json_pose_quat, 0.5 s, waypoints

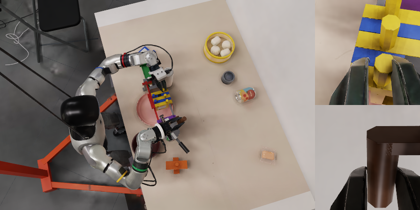R 386 -89 306, 95 24 -20, -23 97 6, 17. L 364 113 171, 20 -80 -57, -97 -24 0, 12. Camera 224 -340 1413, 7 29 -95, 97 -24 0
{"right": {"position": [0.386, -0.089, 0.306], "rotation": [0.623, -0.071, 0.773, 0.097], "gripper": 0.017}, "left": {"position": [0.364, 0.113, 0.171], "rotation": [0.283, 0.698, -0.546, 0.366], "gripper": 0.012}}

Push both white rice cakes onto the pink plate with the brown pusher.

{"right": {"position": [0.386, -0.089, 0.307], "rotation": [0.624, -0.070, 0.773, 0.097], "gripper": 0.000}, "left": {"position": [0.367, 0.051, 0.172], "rotation": [0.287, 0.699, -0.544, 0.365], "gripper": 0.000}}
